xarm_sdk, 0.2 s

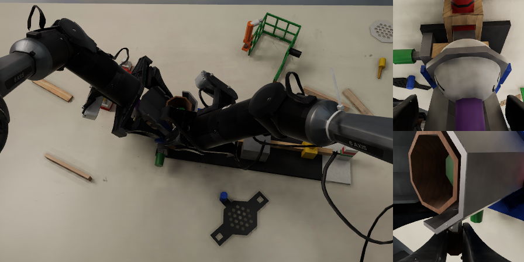R 273 54 109, 12 69 -72, -12 -71 -70, 15. L 334 85 98, -15 -64 -75, 97 -24 0, 82. Camera -4 23 705, 44 -2 -90, -1 -100 1
right.set_servo_cartesian([272.8, 53.6, 109.4, -135.8, 0.1, -9.8])
right.set_gripper_position(124)
left.set_servo_cartesian([334.4, 84.5, 98.0, 179.9, 41.4, 76.3])
left.set_gripper_position(700)

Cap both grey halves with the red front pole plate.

right.set_servo_cartesian([273.1, 53.6, 109.3, -135.8, 0.0, -9.8])
right.set_gripper_position(0)
left.set_servo_cartesian([336.5, 84.5, 93.9, 180.1, 42.1, 76.4])
left.set_gripper_position(694)
